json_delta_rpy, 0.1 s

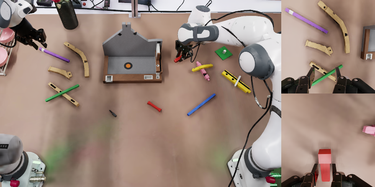R 616 -256 22, -11 16 -98, -86 -50 1, 30. L 517 458 261, 0 -25 -97, 2 -97 25, 44. Camera -188 0 1147, 45 -2 -89, -1 -100 1

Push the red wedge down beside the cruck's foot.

{"right": {"position": {"x": -0.6, "y": 2.2, "z": 4.3}, "grip": 0.34}, "left": {"grip": 0.51}}
